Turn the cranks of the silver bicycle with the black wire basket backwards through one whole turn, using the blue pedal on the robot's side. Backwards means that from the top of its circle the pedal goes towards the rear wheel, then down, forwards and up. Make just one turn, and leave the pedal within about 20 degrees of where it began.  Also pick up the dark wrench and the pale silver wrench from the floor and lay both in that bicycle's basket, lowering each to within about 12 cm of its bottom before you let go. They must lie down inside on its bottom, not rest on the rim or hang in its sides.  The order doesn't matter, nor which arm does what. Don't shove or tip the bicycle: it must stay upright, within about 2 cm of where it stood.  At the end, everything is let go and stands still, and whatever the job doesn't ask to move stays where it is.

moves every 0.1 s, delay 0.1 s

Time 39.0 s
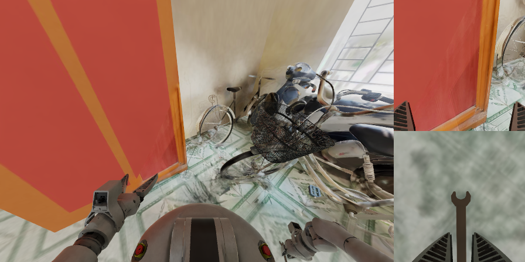C532 R637746291500600499596500471022e607600245 L444610331498535594600501502119e445560166 E500533

R499501500500500500495
R499501500500500500495
R499501500500500500495
R499501500500500500508
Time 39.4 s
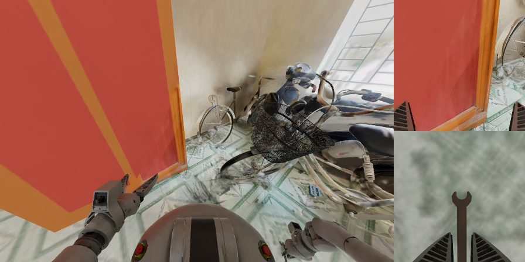C532 R637746291500600499596500471021e607600245 L444610331498535594600501502119e445560166 E500533

hold
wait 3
R499502500
R499502500
R499502500
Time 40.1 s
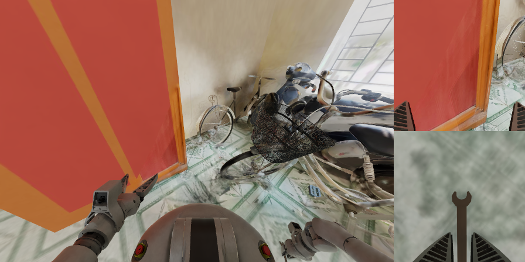C532 R637746291500600499596500471021e607600245 L444610331498535594600501502119e445560166 E500533

R500500500
hold
hold
hold
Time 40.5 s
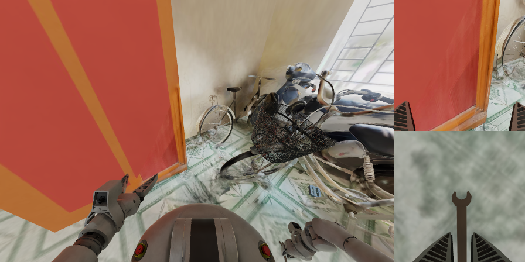C532 R636746291500600499596500471021e607600245 L444610331498535594600501502119e445560166 E500533

hold
R500500500500500500514
R500499500500500500509
hold
hold
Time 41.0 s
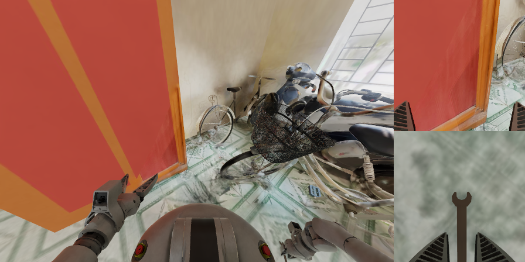C532 R637746291500600499596500471031e607600245 L444610331498535594600501502119e445560166 E500533

R500501499
R499502500
R499502500500500500495
R499501502501499500495
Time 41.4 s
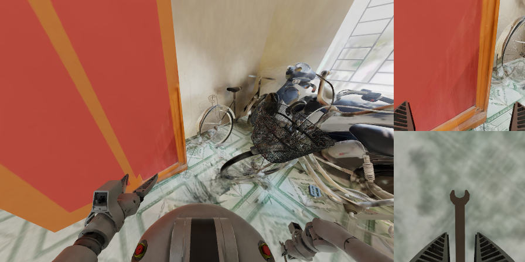C532 R637746290500600499596500470027e607600245 L444610331498535594600501502119e445560166 E500533

R500501502501499500495
R500501500500499500495
R500501500500500500495
R500500500500500500495
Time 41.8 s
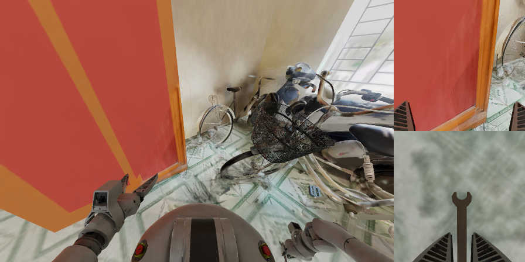C532 R637746291500600500596500471022e607600244 L444610331498535594600501502119e445560166 E500533

R500500500500500500495
R500501500500500500495
R500501500500500500508
hold
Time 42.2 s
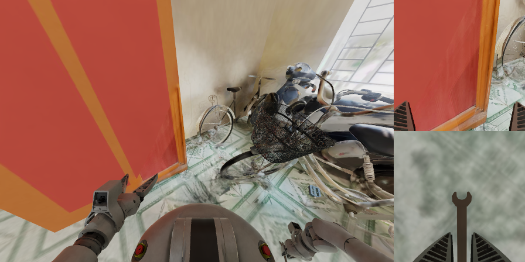C532 R637746291500600500596500471022e607600245 L444610331498535594600501502119e445560166 E500533

hold
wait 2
R500502500
hold
hold
